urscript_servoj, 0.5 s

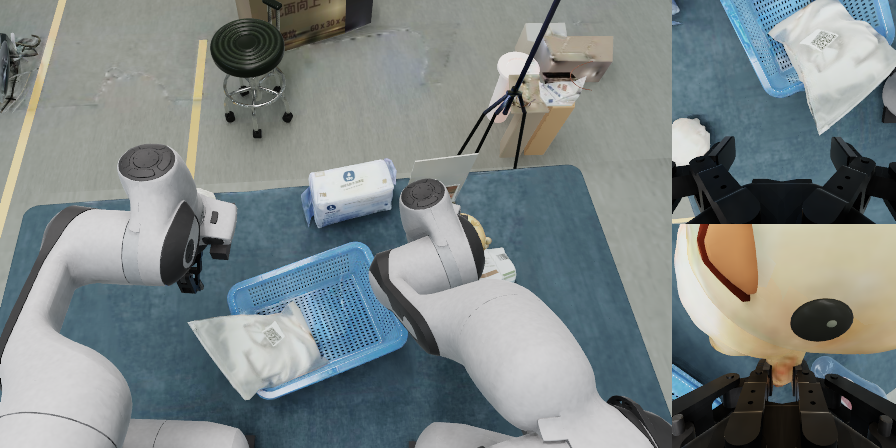R joints -12 -18 25 -154 -10 129 -8, 362 -219 175, -8 -28 -96, -30 -91 29, 15. L joints 0 -41 0 -154 1 113 46, 329 254 305, -1 2 -100, -100 2 1, 85. Camera -11 4 1142, 46 1 -89, 4 -100 1
servoj([-0.2122, -0.3162, 0.4409, -2.6926, -0.1695, 2.2591, -0.1474]) # right
rq_move(210) # right
servoj([-0.0029, -0.7108, -0.0065, -2.6809, 0.0184, 1.9650, 0.7964]) # left
rq_move(0) # left

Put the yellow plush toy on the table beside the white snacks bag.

servoj([-0.2764, -0.0752, 0.4587, -2.7334, -0.3704, 2.4983, 0.0563]) # right
rq_move(254) # right
